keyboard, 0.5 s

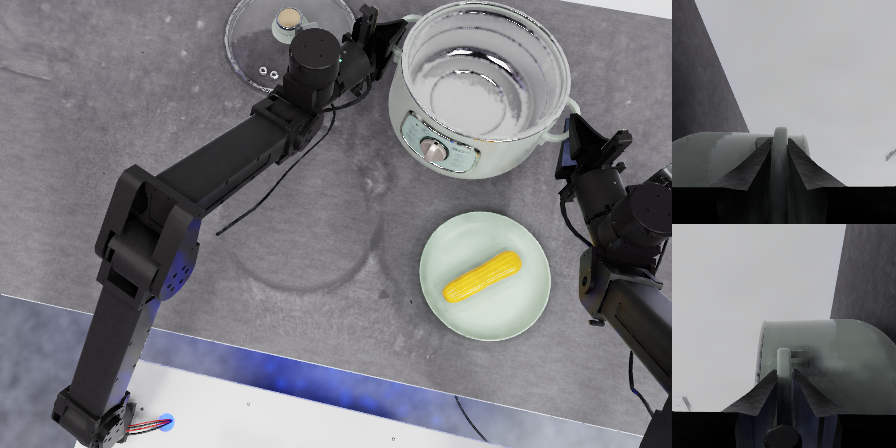R 329 651 324, -14 13 98, -3 99 -13, 9. L 95 655 477, 73 13 67, 8 -99 10, 9. Camera 806, 0 96 26, 100 0 0

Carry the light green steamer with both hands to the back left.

R> r3 w1 x9 L> r5 w1 i1 l1 x9
